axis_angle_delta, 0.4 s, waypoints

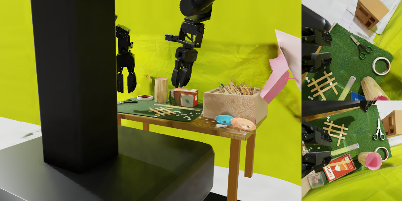R 367 -19 109, 2 24 -97, 96 -27 -5, 18. L 237 177 84, 12 8 -99, 50 -86 -1, 19. Camera -768 -576 310, 83 52 -21, 53 -85 0

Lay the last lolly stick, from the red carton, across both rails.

right position: 6.0 -1.6 -0.4; rotation: 0.13 -0.29 0.95 9.6; gripper: 1.9
left position: 0.0 0.0 0.0; rotation: -0.96 0.17 -0.21 0.1; gripper: 1.9
